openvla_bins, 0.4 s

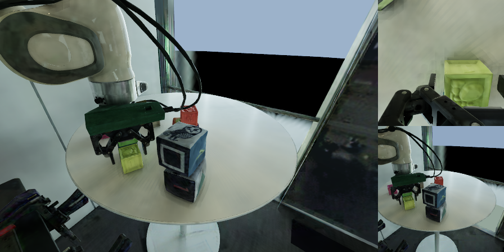R -166 88 411, -2 87 49, -87 22 -43, 79. Camera 324, 3 -87 -49

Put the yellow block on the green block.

128 128 128 128 128 128 232
